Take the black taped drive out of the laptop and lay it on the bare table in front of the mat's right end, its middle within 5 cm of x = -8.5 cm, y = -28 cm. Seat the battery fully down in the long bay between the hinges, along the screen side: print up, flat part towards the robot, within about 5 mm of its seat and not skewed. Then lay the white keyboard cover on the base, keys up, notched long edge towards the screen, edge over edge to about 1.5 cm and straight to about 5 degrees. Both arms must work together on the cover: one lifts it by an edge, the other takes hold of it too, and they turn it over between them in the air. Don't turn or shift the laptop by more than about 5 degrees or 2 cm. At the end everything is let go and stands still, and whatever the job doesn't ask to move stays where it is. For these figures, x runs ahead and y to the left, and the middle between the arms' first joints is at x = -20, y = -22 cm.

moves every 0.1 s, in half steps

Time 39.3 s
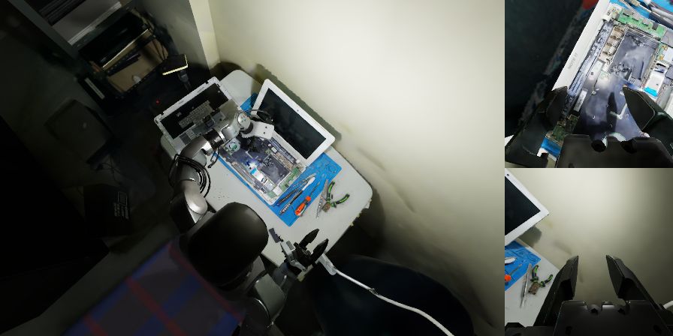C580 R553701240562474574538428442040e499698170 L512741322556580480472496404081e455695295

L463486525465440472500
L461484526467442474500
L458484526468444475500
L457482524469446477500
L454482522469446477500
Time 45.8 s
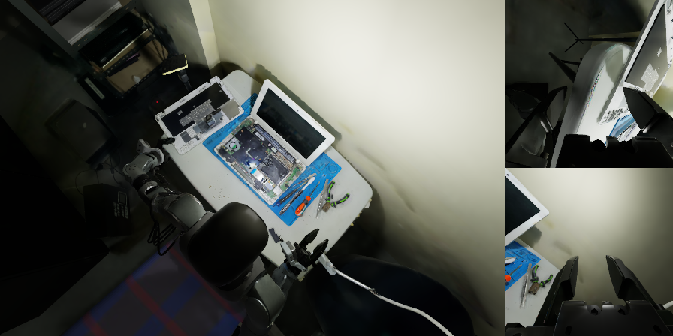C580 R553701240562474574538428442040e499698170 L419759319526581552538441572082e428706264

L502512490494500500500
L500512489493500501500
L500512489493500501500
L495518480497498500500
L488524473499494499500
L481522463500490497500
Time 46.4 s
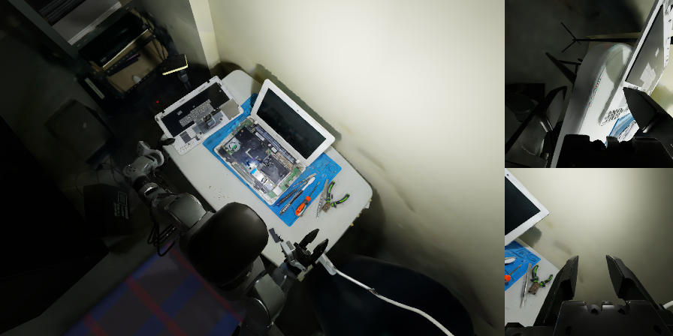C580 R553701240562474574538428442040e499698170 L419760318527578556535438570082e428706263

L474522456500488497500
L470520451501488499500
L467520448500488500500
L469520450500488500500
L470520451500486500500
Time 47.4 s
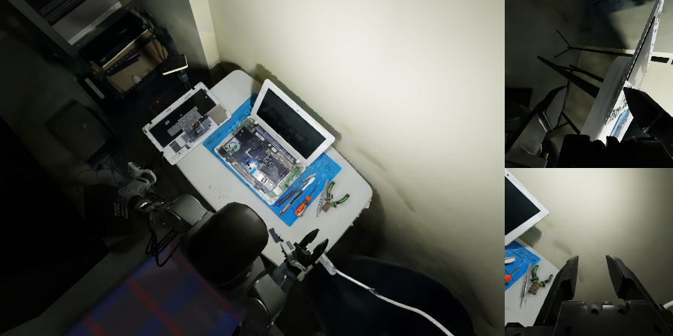C580 R553701240562474574538428442040e499698170 L410761306522566571519425564082e426705252

L471516453501486499500
L478514463500490500500
L485514473496496501500
L493502481500492500500
L495490483507484499500
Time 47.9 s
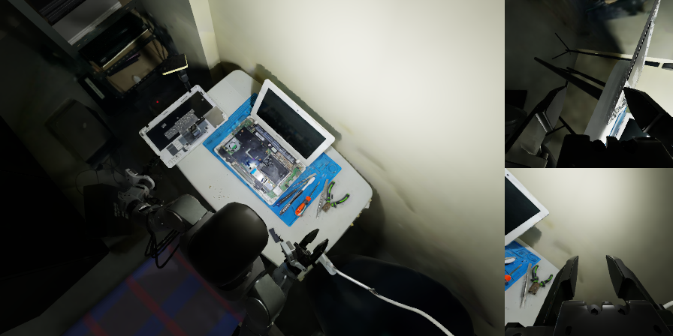C580 R553701240562474574538428442040e499698170 L408762302518562576514422561082e426705250

L502480493520480498500
L507472504530482496500
L511468517538484497500
L514466523542484498500
L512466524544486500500
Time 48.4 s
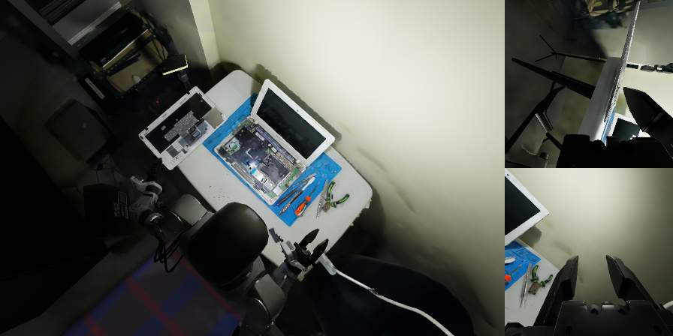C580 R553701240562474574538428442040e499698170 L412759302511545588504411545082e434709243

L512470522542486498500
L512474519538488499500
L515482513537488498500
L508488506523492501500
L500494500510496502500
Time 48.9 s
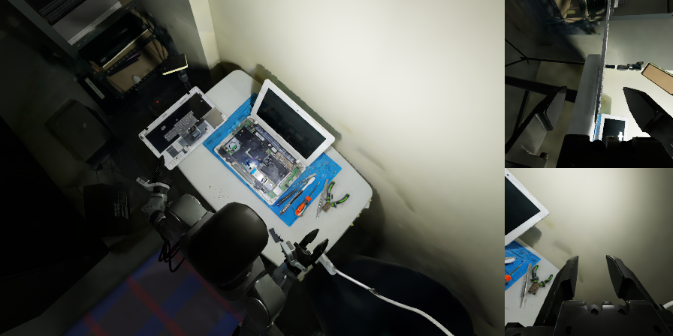C580 R553701240562474574538428442040e499698170 L416755306504523597500403523082e438712243

L497496497
L499494501
L497494500
L497496500
hold
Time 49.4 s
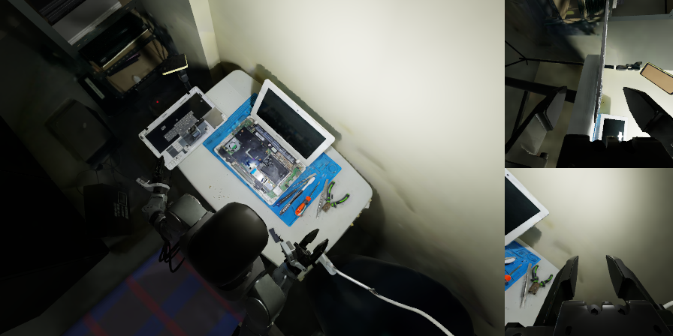C580 R553701240562474574538428442040e499698170 L416755306504521598501402521082e438712243

hold
hold
hold
L508496512506504500460
L519492523511510497460
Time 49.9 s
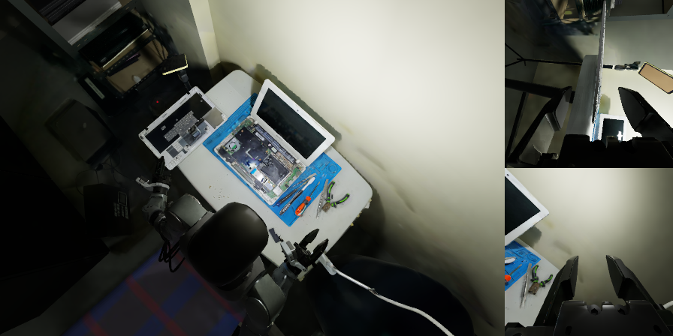C580 R553701240562474574538428442040e499698170 L416754306504520598501402520068e438712243

L519496520509508497460
L512502510504504499460
L504502502501502499464
L504502502500502500482
L506508500496502498493
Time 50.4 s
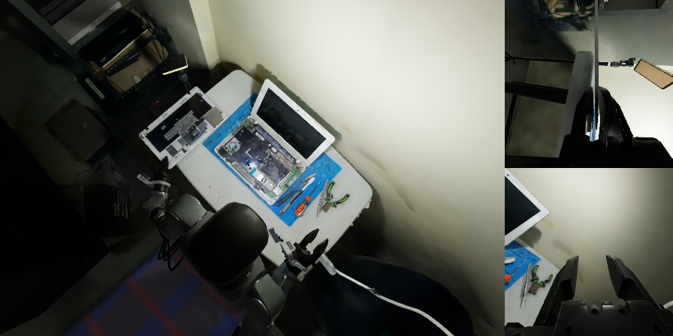C580 R553701240562474574538428442040e499698170 L417753309507514599501401514007e437712245

L504508499497500500494
L504508499496500498494
L503506500
L501506499
L501506499
L501490499503502500494
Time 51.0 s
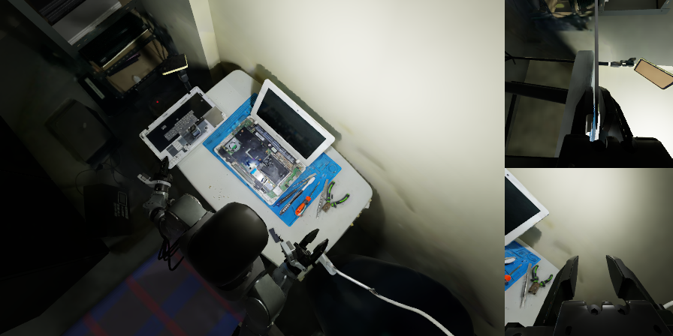C580 R553701240562474574538428442040e499698170 L418753309507514599500401514007e438712245

L501476499510502499494
L500456492516504499494
L498440486520506498494
L496426482524508499494
L493422479526510498495
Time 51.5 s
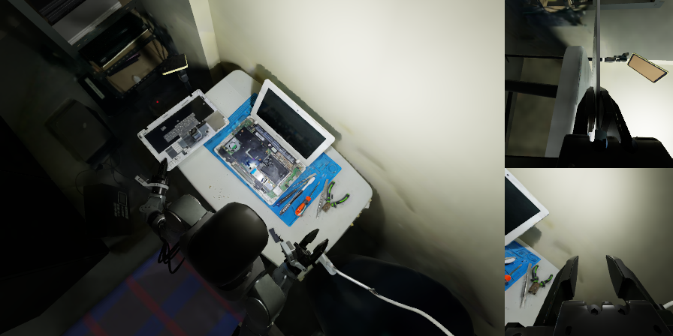C580 R553701240562474574538428442040e499698170 L418747305512510599501401510005e437711241

L495440486521506496500
L496448501521502496500
L497456511521500496500
L493462510520498498496
L491464508520498498496
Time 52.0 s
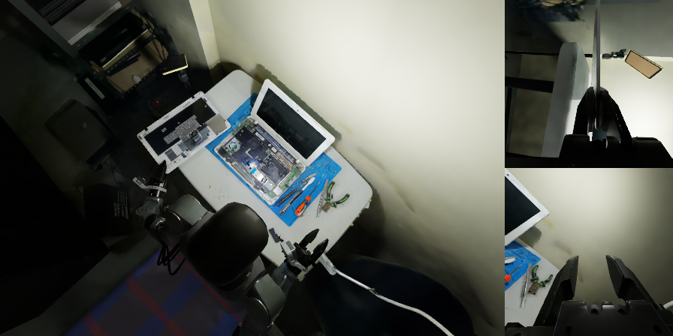C580 R553701240562474574538428442040e499698170 L419744304516509598501400509005e437710239

L491464508520498498496
L493472507514498498496
L494484503507498499496
L497492500
L497494500
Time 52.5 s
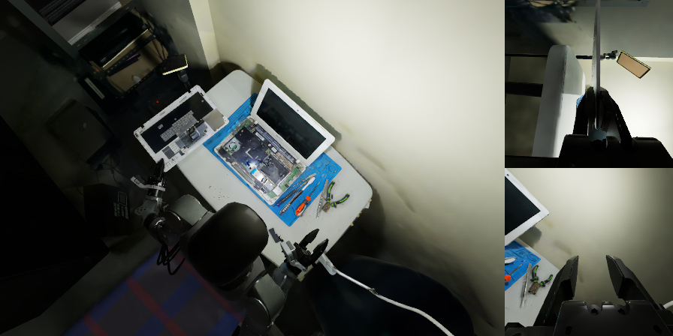C580 R553701240562474574538428442040e499698170 L418741305515502599500400502005e436709239

hold
hold
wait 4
R494488508514498495510 L527484508504514496496
R488474520527494488510 L553468515512526492496
R475462529544490485505 L589454520517540481496
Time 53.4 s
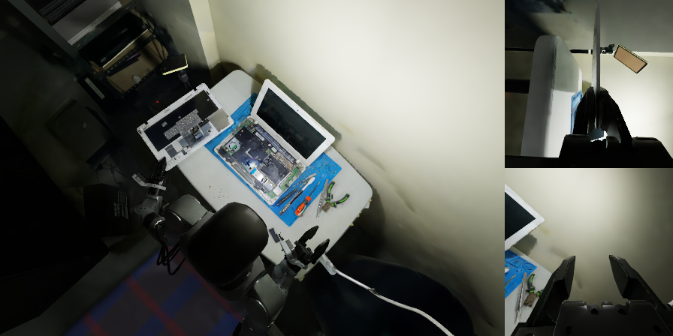C580 R552697243559462571536433435049e500700173 L423737306523497597497400498005e436710239

R468458530551486484500 L607448522520546475496
R461458532560480487500 L618446520521546467496
R457460530562474490500 L623448518521546464496
R453462526565468499500 L623450516519542462496
R453464523566464506500 L623454516519542465496
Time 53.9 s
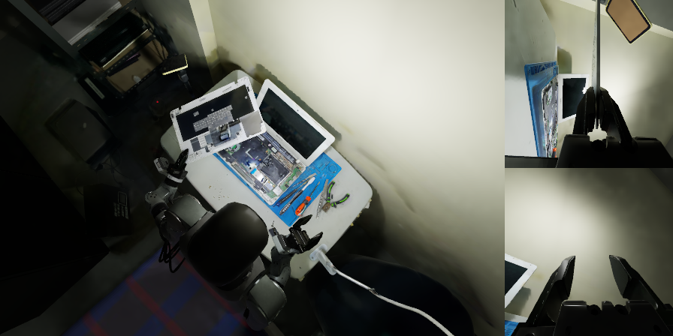C580 R544686249545428553543466416049e507709184 L448725311548473583471405487005e440712243

R456468520565458513500 L621456520519538468496
R460470519562454516500 L624462523518538472496
R466474519558450520500 L623458521516536474496
R470476521557448523500 L624458517515536475496
R480482522553446527500 L624456509512538475496
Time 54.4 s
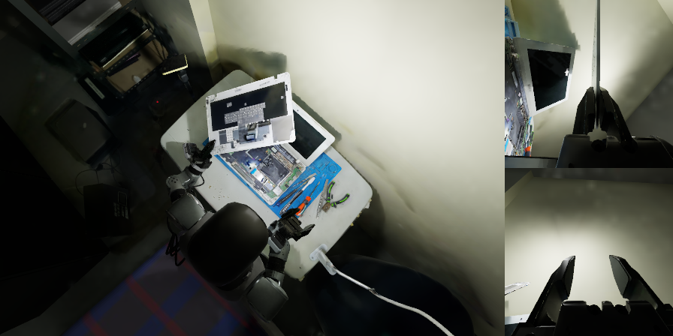C580 R536678253540413529572510431049e514713198 L473716316559451564448416485005e448716252

R484484526550444529500 L624452503511538473496
R489486535544442535500 L627452497508540473496
R490488545542440538500 L627452494505542473496e543502539
R490492559530442540500 L608462491502538479496e532500533
R488496569522444540500 L589470489500532486496
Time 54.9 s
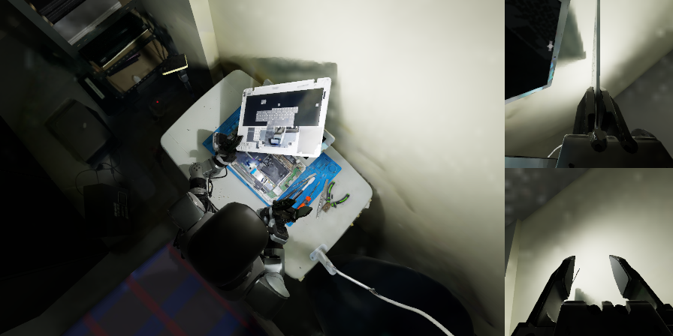C580 R534674262553418521584548475049e517712213 L496706316563438546431427496005e456718259

R483502575508452537500 L557480493500520492496
R478506579501458533500 L536488494502512496496
R483506552497474520500e499488537 L521494493500508497496e504500504
R479506553494478517500 L520492495501506499496
R470504562490476515500 L518492496501506499496
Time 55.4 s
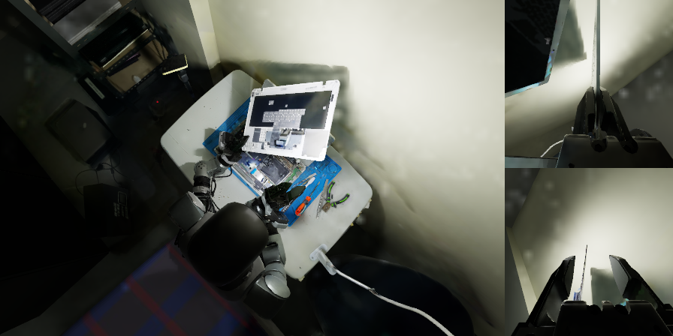C580 R530675275562429535576565495049e518710223 L500705316564437544430429499005e458718260

R467504564488476514500 L518492496
R471506550488480508500 L516494496
R481504529493490504500 L509496497
R490498515 L504498499
R494494508
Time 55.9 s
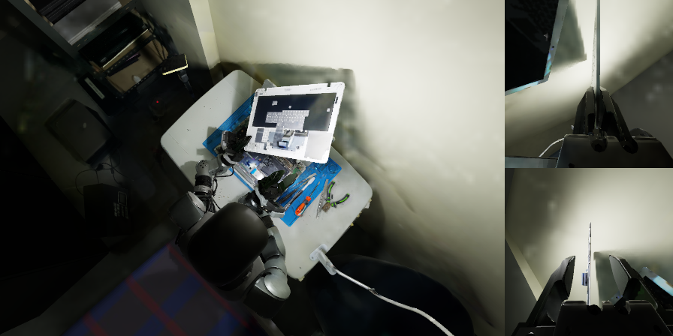C580 R526677282562436545572569498049e517708228 L502704315565436542430429501005e458718261

R494492506
R496492504
R496492504
R496494504
hold
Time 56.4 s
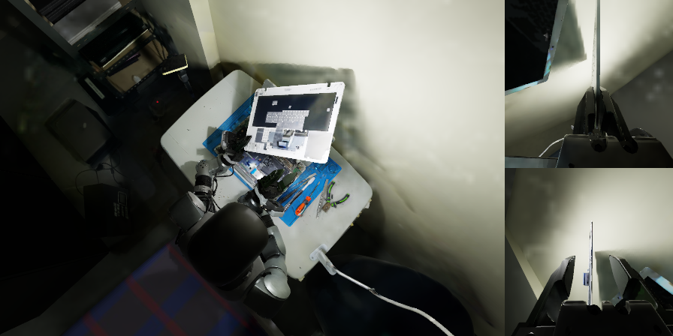C580 R526676283562435545573569499049e517707228 L502704315564436542429429501005e458718261

hold
hold
hold
R508492514
R516484529500498500500
R523482539
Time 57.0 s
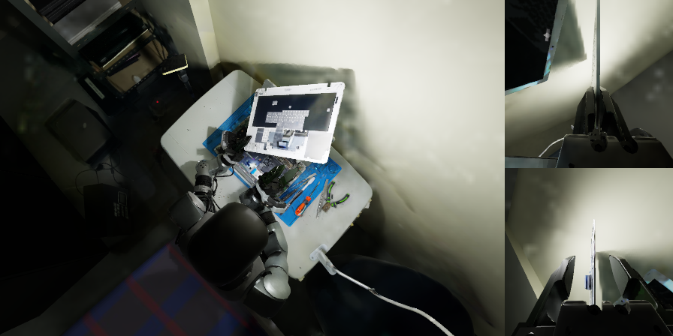C580 R527673286560434545574568500049e518705232 L502704315565436542429429501005e458718261

R525486540497496503500
R527488540
R526488539e501474530
R521496525e494486517
R515502510
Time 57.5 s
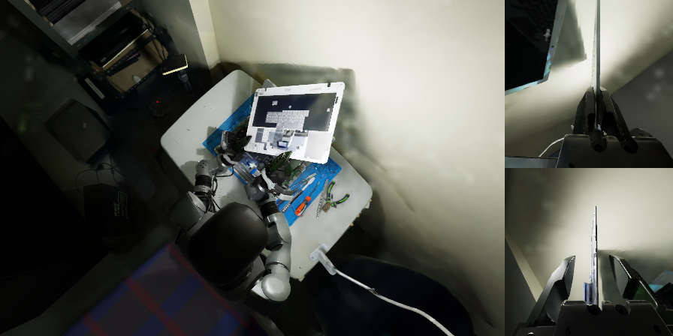C580 R531671294560436547573569501049e520700238 L502704315565436542429429501005e458718261

R511500500
R504496499
R504496499
R504496499
hold
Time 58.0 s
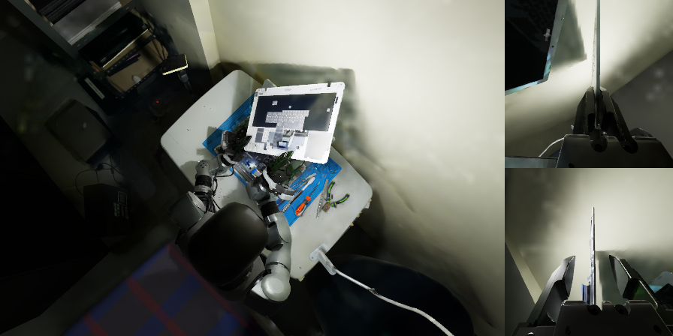C580 R532671294561436547573569501049e520699238 L502704315565436542429429501005e458718261

hold
R500500500501500499460
R500500500501500499460
R500500500501500501465
R500500500501500501485
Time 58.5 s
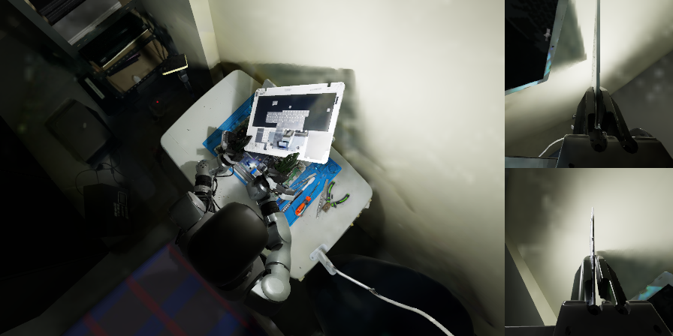C580 R532671294561436546572569501005e520699238 L502704315565436542429429501004e458718261

hold
hold
hold
hold
hold
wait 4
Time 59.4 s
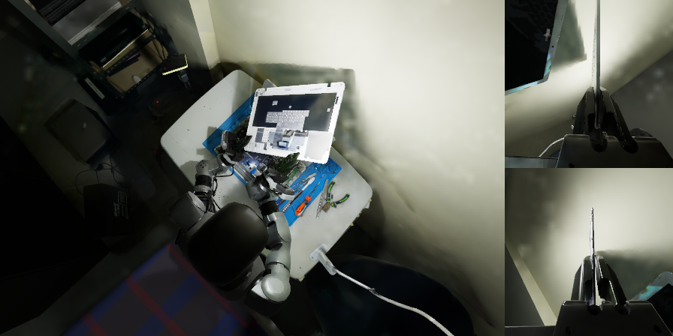C580 R532671294561436546572569501005e520699239 L502704315565436542430429501005e459718261

R496482507500498492497 L506492506500500492496
R493466513499498484497 L511482512500500486496
R487450518498498477497 L517474517499500479496
R484444521498500474497 L519470520498500474496
R477438525496500470497e518482510 L519466523496500470496
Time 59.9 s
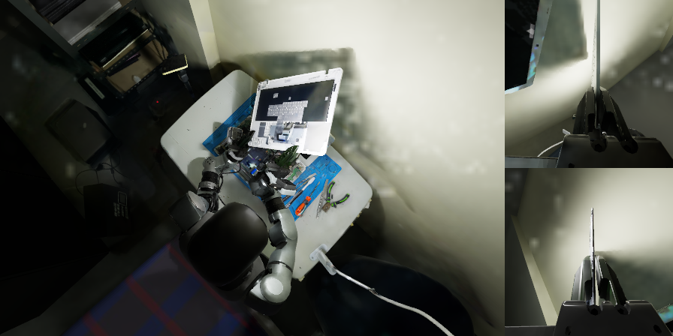C580 R529661297551427546582558502005e524695241 L504699318554427542420441500005e463717265

R474436525495500469497e517482509 L518466522498500469496
R470436526494500467497 L519464520495502466496
R465434527494500464496 L519462520494502464496
R461436532491502464496 L517464520492502463496
R454438533488502462497 L517464520491502462496
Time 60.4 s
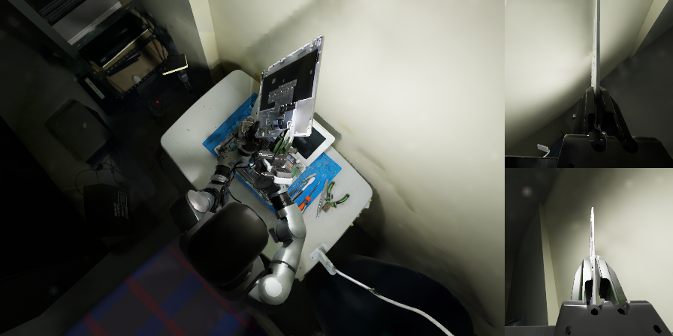C580 R521645303528417549595532500005e529688244 L508689323531416545406466502005e471714270

R450442534487502460496 L517464517488502459496
R448446536487504460496 L515466516487502460496
R441452534485504459496 L511464514488504459496
R440454533487504457496e505466511 L512462513488504459496
R439460528487506457497e504468510 L512460510490506457496
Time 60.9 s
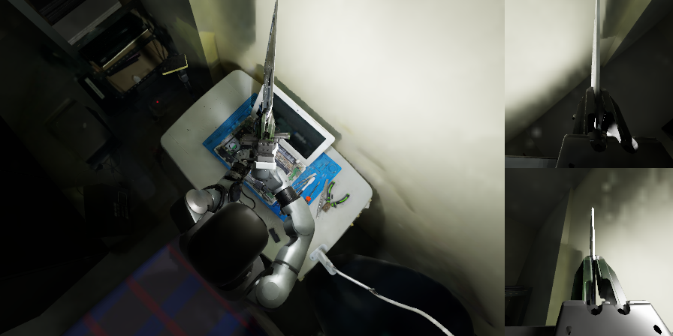C580 R506633310499417556600497498005e532678247 L510681326502415553400501505005e481709272

R439462525488506459496 L510458507491506459496
R436464520490508457497 L508454503493506457496
R439470517491508459496 L511454500494506459496e551462501
R443474513492510460496 L510452499495508460496e550458500
R446478510494510462497 L510452496498508463496
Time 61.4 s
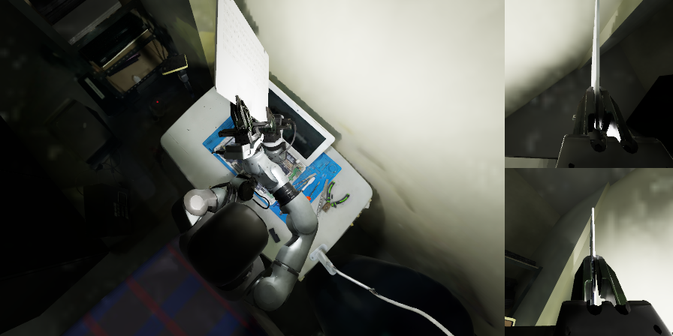C580 R489627313472426561592461495005e531668249 L510671326473423558408537507005e491702273

R450480506495510463497 L509450495499508465496
R453482506497512465497 L507448493501508463496
R466486505498510472497 L509456492502510470496
R477490505499510479497 L510466493502508479496
R498490504499506490497e500496500 L511478495503506492496
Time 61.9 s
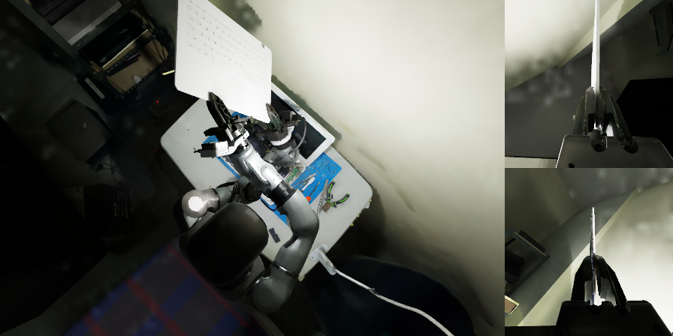C580 R477626314456437564578438493004e530660250 L509663325456434561421561509005e497696272

R508488503e503504500 L511482497
R517484500501504504497 L511484497504504504496
R517484500503506506497 L511484497504502504496
R516484499503504506497 L509486497506502506496
R516484499503502506497 L509484497506502506496
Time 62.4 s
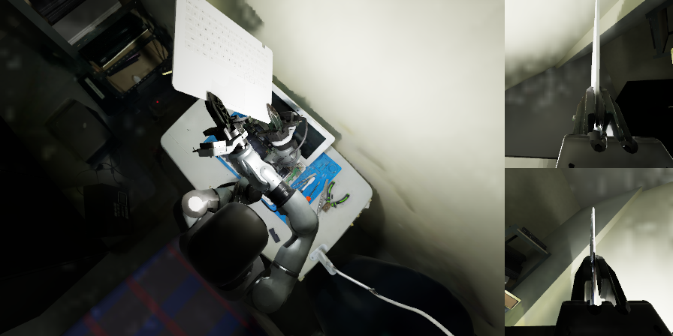C580 R477627314455439566577436493005e530661250 L510663325456435562422562509005e498695272

R517484500504502507497 L509484497506502506496
R517484500504504507497 L509486497506502506496
R516484499503504506497 L510486499506502506496
R516486499503504506497 L511486497507502504496
R514490500 L509488497507502504496
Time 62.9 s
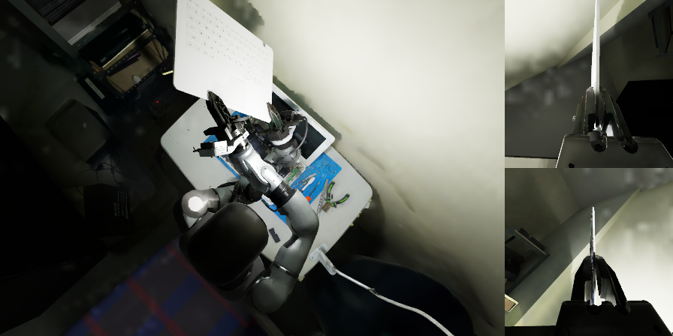C580 R477625314457438565578438492005e530661250 L510662325457434562421561509005e498695272

R510494502 L507492496
R506496500 L504494496
L503496497
L503496497
L503496497
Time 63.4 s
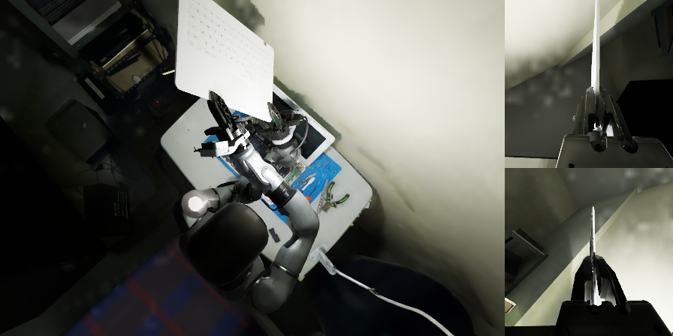C580 R478625314458437565578439491004e530661250 L510662325457433561421560510005e497695273

L503498497
hold
hold
hold
L501498499500500500536
